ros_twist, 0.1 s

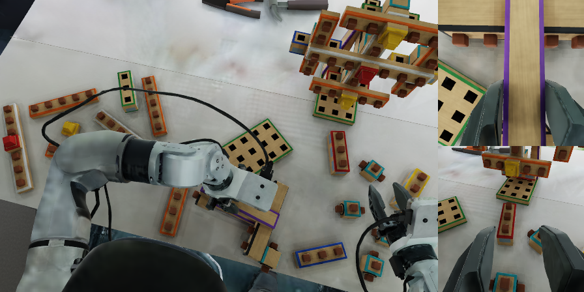R 296 -279 142, 90 29 -32, 30 -95 -1, 39. L 230 -37 73, -9 -38 -92, -98 19 2, 31. Camera 90 -33 687, 37 9 -92, 24 -97 0

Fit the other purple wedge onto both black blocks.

right_twist: {linear: {x: 0.000, y: 0.000, z: 0.000}, angular: {x: 0.00, y: 0.00, z: 0.00}}
right_gripper: {position: 0.039}
left_twist: {linear: {x: -0.003, y: 0.008, z: 0.005}, angular: {x: 0.02, y: 0.03, z: 0.02}}
left_gripper: {position: 0.055}
